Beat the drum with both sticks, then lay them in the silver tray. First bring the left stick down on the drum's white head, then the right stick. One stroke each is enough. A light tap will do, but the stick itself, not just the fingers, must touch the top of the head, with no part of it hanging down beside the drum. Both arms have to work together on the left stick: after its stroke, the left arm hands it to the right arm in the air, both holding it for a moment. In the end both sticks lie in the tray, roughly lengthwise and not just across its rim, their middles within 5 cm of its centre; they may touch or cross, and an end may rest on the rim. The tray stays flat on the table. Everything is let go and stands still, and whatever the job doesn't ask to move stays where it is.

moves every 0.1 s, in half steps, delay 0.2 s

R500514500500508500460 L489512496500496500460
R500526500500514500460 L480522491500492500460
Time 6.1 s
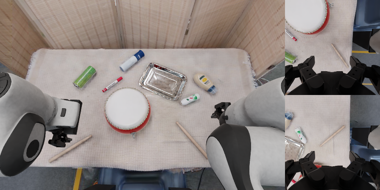C567 R561641276500600501497501400085e557559156 L436643280499600501496501400085e432559160

R502562500500530500460 L454552481500482500460
R502588500500544500463 L437570474500474500463
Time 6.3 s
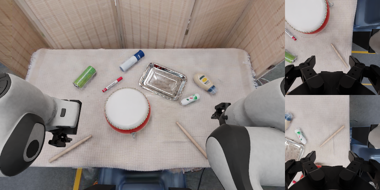C567 R561644275500600501492501400072e557558157 L434645279499600501499501400072e433559160

R502616500500556500473 L420588469500470500472
R502626500500562500482 L418590469502468500481
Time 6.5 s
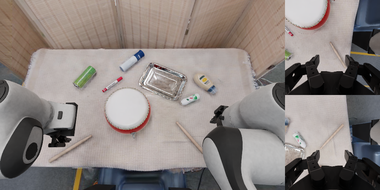C567 R562652275500600500476500403053e555557159 L428652276499600500509500400054e434559160

R504628499500562500492 L418592471502468500490
R504628499500562500500 L418594471500468500500
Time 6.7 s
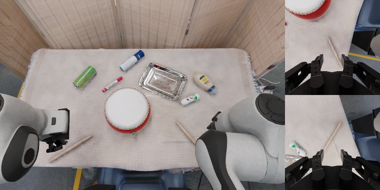C567 R562665275500600500454500411035e553555165 L419661272500600500521500402036e436559160

R506624499500552500500 L420596471500468500500
R508622497500544498500 L424596470500468500500
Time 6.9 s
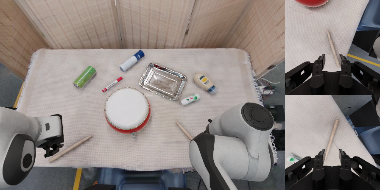C567 R563678274499600500434500425035e552552175 L411671269500600500533500406035e438557165

R511608496500524500500 L434602471500472500500
R509596494 L442608471500476500500
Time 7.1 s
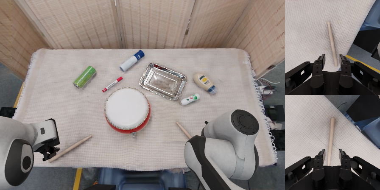C567 R563691273500600499422499437035e554550188 L403681266500600500544500410035e437554173

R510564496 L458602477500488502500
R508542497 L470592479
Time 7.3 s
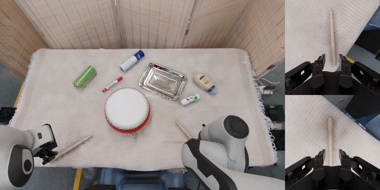C567 R564701272499600499421499439035e556551201 L397692262501600500553499415035e433551185

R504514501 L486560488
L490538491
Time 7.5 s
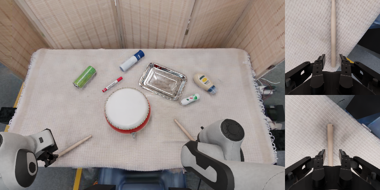C567 R565706272499600500421499439035e558551207 L394702260500600500553500415035e428550197

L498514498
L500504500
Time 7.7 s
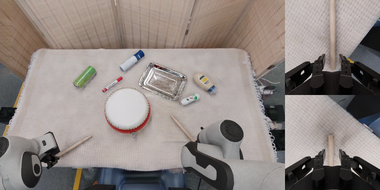C567 R565707272499600500421499439035e558551208 L393706259500600500553500415035e425551203

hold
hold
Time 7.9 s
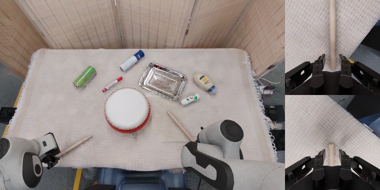C567 R565707272499600500421499439035e558551208 L393706259500600500553500415035e425551204

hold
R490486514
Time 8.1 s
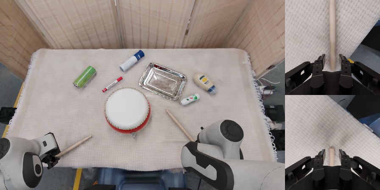C567 R565707272500600500421499439035e558551208 L393706259500600500553500415035e425551204

R480470526
R456474554
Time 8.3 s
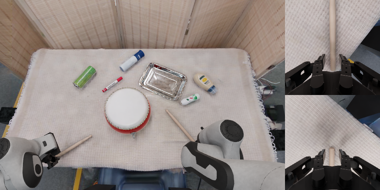C567 R565706273500600500421500439035e558551208 L393706259500600500553500415035e425551204

R441490571500502500500
R453518559
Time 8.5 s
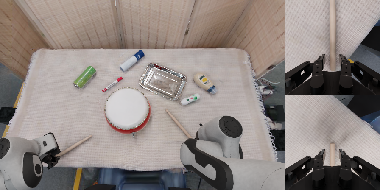C567 R562702278500600500421500439035e557551208 L393706259500600500553500415035e425551204

R475530535
R495518509
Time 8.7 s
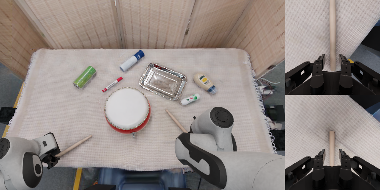C567 R555704285500600500421499439035e557552213 L393706259500600500553500415035e425551204

R497504505
R498496502
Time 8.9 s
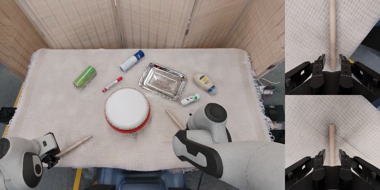C567 R555706286500600500421500439035e558554217 L393706259500600500553500415035e425551204

hold
hold
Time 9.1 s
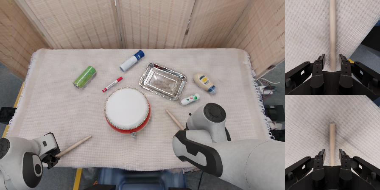C567 R555706287500600500421500439035e558554217 L393706259500600500553500415035e425551204

hold
R500510498 L500512500
R500522498 L502524498
R500532500 L502532498
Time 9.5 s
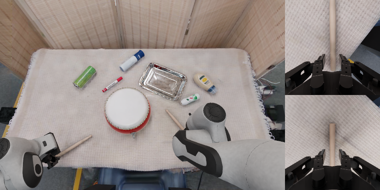C567 R555706286500600500421500439035e558554218 L393707259500600500553500415035e424551206

R500532502 L500530500
R501522504 L498522502
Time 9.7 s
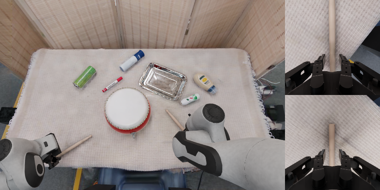C567 R554710286500600500421499439035e559555221 L394710258500600500553500415035e423552210

R500518502 L498520502
R500512502500502500465 L498512502500500500465
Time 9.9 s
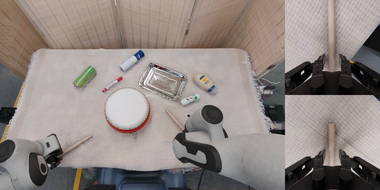C567 R555712286500600500421500439035e560556224 L393712258500600500553500415035e422553214

R500506502500502500465 L499506504500500500465
R498502502500500500469 L498500502500500500469
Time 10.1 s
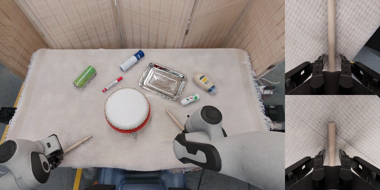C567 R555713286500600500420499440031e560557225 L393714258500600500553500415031e421553216

R498500500500498500478 L500502502500500500478
R500502500500500500484 L500502500500500498484
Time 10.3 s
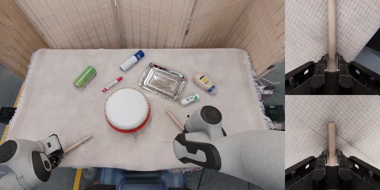C567 R554713286500600500420499440016e560557226 L393714258500600500553501415016e421553217

R502502500500500500484 L500502500500500500484
R502502500500500500484 L500502500498500500484
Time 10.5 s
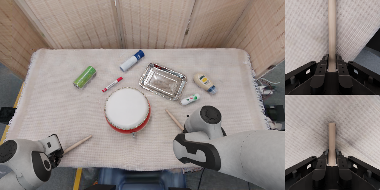C567 R554713286500600500420499440016e560557226 L393714258500600501553501416016e422553217

hold
hold
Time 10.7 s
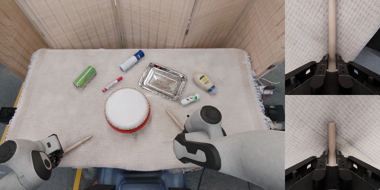C567 R555713286500600500420500440016e560557226 L393714259500600500553500415016e421553217

hold
hold
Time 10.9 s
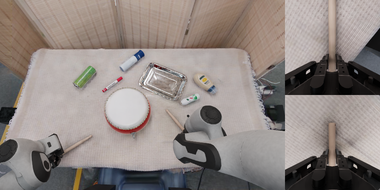C567 R555713286500600500420500440016e560557226 L393714259500600500554500416016e421553217

hold
hold
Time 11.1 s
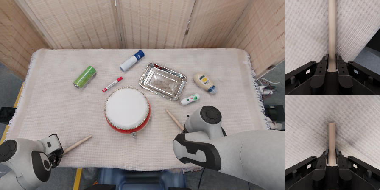C567 R555713286500600500420500440016e560557226 L393714259500600500554500416016e421553217

R500486500 L498484502
R500470500 L497466505
R498428500500490498490 L500418514
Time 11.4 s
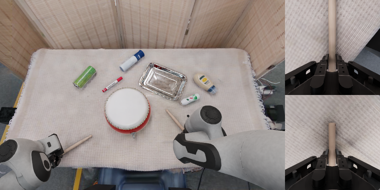C567 R555713286500600500420500440016e560556225 L393714259500600500553500415016e422553215

R496396499500478498490 L506386521
R486376502500468498490 L536380530
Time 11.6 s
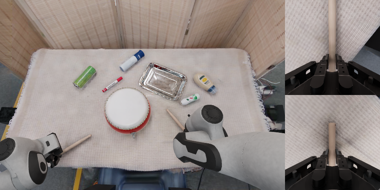C567 R555708287500600500422500437016e558554218 L393707260500600500553500415016e424551205

R479376506498462500490 L561394538
R455388520498458500490 L589416548496500503490
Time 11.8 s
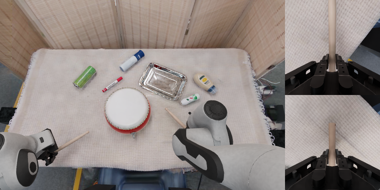C567 R554695287501600500430501428016e555551206 L395694263500600501553501415016e430551189

R438396531498456498490 L594420553
R418420540498458498490 L598430554
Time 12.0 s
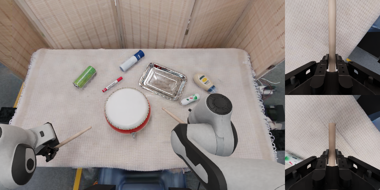C567 R551683289502600500443501418016e553550196 L404685268500600500553500415016e434552179

R410438544496460499490 L601438556498500502490
R418462542498466498490 L592452551
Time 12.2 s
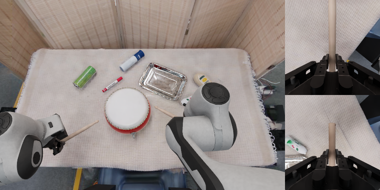C567 R542674293503600500457501410016e552550193 L415677274499600499553500415016e435553176

R430478540498474498490 L583462547
R453490524500484498490 L552478532
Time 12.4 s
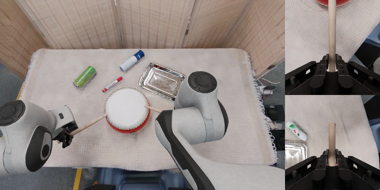C567 R533670298503600499470500405016e552550196 L425672280498600499552500415016e435553176

R468492516498492500490 L532486519
R489494504 L509494507
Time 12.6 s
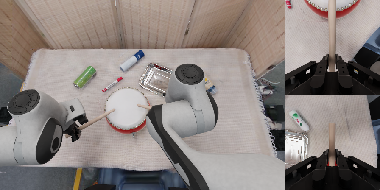C567 R527669301503600499476500403016e551550199 L432670284498600499552500415016e435552178

R494494501 L502496502
R498496498
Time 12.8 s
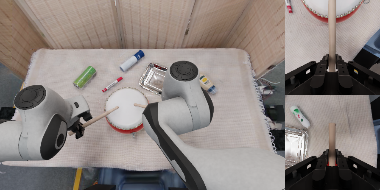C567 R526669302503600499477500403016e551551201 L434669284498600499552500415016e435552179

R498496498 L496498501
R498496498 L496498501
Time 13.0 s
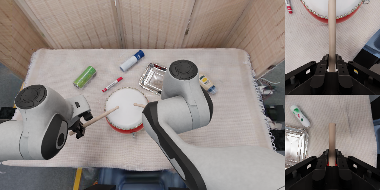C567 R526669302503600499477499403016e551551201 L434669284498600499553500415016e435552179

R498496498 L496496501
R498496498 L498498500
R498496498 L498498498
hold
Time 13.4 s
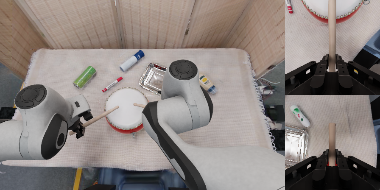C567 R526669302503600499477499403016e551551201 L433669285498600499553500415016e435552179

hold
hold
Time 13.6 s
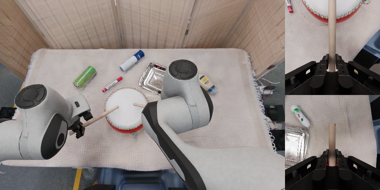C567 R526669302503600499477499403016e551551201 L433669285498600499553500415016e435552179

hold
hold
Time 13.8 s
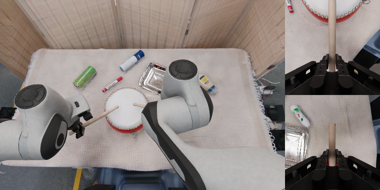C567 R526669302503600499477499403016e551551201 L433669284498600499553500415016e435552179

hold
L500508500495500509490
L502516502491500516490
L507522507485500521490
L506520511485500521490
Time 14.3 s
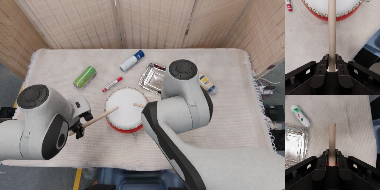C567 R526669302503600499477499403016e551551201 L433670284492600496553500415016e436551182

L501514508491500516490
L503510504494500511490
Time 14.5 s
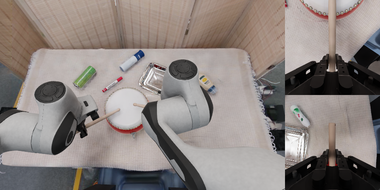C567 R526669302503600499477499403016e551551201 L434673284485598490553499415016e437551187

R500508500498500490490 L496494499503498493490
R498518500497500482490 L491480497511498480490
